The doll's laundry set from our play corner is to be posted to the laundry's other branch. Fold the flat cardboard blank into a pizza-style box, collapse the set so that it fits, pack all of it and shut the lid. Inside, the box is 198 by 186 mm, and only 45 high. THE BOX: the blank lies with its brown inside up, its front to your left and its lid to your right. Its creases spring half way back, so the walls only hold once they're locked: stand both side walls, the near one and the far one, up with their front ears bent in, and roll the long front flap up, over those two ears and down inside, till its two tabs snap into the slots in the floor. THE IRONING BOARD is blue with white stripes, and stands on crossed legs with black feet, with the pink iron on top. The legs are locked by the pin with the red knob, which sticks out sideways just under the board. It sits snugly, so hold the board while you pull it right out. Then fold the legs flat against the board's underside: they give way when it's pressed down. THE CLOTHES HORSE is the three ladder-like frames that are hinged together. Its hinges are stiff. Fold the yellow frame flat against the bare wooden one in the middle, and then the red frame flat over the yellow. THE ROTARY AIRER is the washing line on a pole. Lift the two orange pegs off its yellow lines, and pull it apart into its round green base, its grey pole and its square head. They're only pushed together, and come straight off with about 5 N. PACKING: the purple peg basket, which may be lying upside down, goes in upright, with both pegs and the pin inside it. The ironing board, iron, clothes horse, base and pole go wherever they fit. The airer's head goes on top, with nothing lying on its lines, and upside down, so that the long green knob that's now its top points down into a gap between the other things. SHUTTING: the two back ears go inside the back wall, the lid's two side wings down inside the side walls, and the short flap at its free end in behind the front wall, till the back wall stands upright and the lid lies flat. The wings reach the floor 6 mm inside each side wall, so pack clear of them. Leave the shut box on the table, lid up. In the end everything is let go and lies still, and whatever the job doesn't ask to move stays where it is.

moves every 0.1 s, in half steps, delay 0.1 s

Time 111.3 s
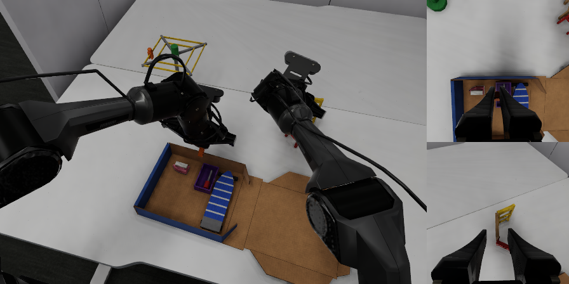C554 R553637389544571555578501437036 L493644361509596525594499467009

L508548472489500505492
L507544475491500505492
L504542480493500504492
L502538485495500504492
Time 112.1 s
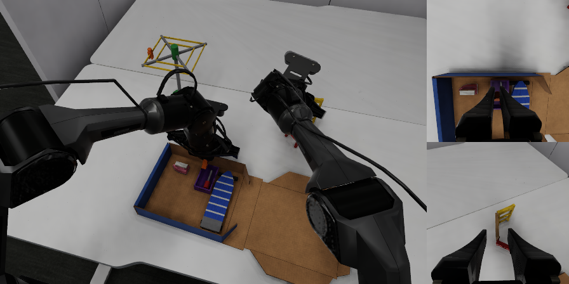C554 R553637389544571555578501437036 L495653358508598520595499467009

L498530488
L498526488
L498520488
L498518488
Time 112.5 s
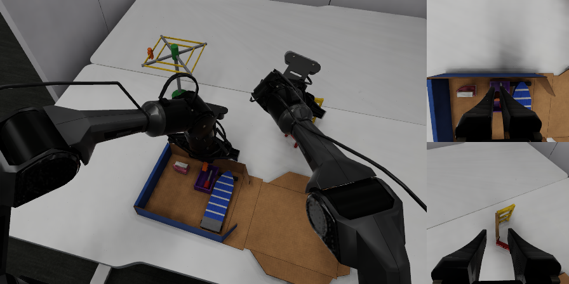C554 R553637389544571555578501437036 L495655358508598520595499468009

L498516488
L498516488
L497514490
L496508493
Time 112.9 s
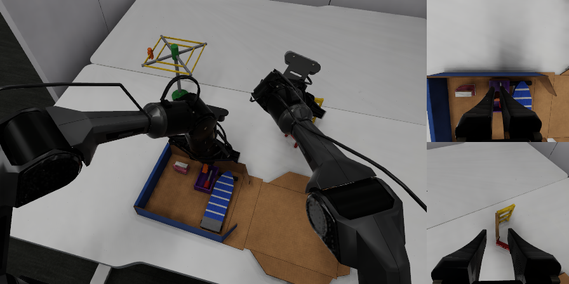C554 R553637389544571555578501437036 L495656357507598519595499467009

L497504497
hold
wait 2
L504506505500500500504
L505512509500502500500
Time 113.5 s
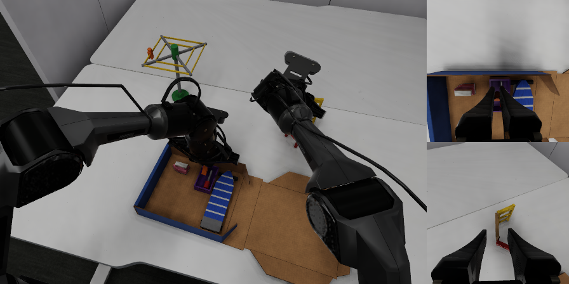C554 R553637389544571555578501437036 L495657356507598518594500467009

L505514511
L508510512
L508510514
L508512514
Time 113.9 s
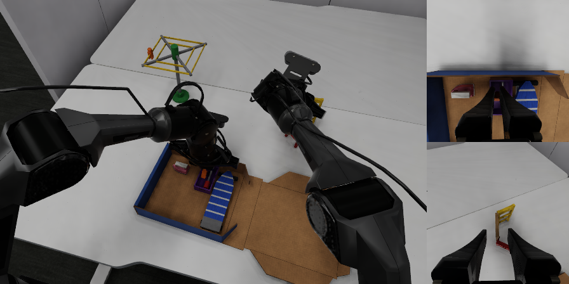C554 R553637389544571555578501437036 L494661356505598517594501467009

L508508512503502497514
L505502511503502497514
L503496510501500498508
L502496508
